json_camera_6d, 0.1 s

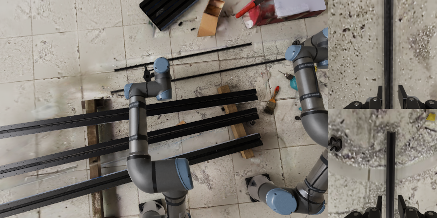R 789 -328 1191, 0 9 100, 20 98 -9, 27. L -10 -172 1176, 0 9 100, -20 -98 9, 27. Camera 1198, 0 -9 -100
{"right": {"position": [0.789, -0.328, 1.191], "rotation": [0.980, -0.198, 0.021, 0.199, 0.976, -0.091], "gripper": 0.027}, "left": {"position": [-0.010, -0.172, 1.176], "rotation": [-0.980, 0.197, -0.019, -0.198, -0.976, 0.089], "gripper": 0.027}}

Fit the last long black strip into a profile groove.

{"right": {"position": [0.790, -0.326, 1.199], "rotation": [0.980, -0.199, 0.023, 0.201, 0.975, -0.093], "gripper": 0.026}, "left": {"position": [-0.011, -0.170, 1.184], "rotation": [-0.980, 0.199, -0.019, -0.200, -0.976, 0.091], "gripper": 0.027}}
